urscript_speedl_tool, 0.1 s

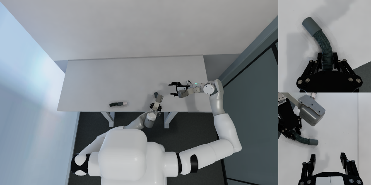R 210 1008 443, -77 60 23, -23 -60 77, 58. L 125 1171 388, 28 71 64, 92 0 -40, 24. Camera 1194, -1 92 39, 100 1 0

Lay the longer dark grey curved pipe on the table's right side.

speedl(in_tool([0.009, 0.004, 0.024, 0.03, -0.06, 0.00]), a=5) # right
rq_move(52) # right
speedl(in_tool([0.052, -0.018, -0.045, -0.19, 0.14, 0.49]), a=5) # left
rq_move(220) # left
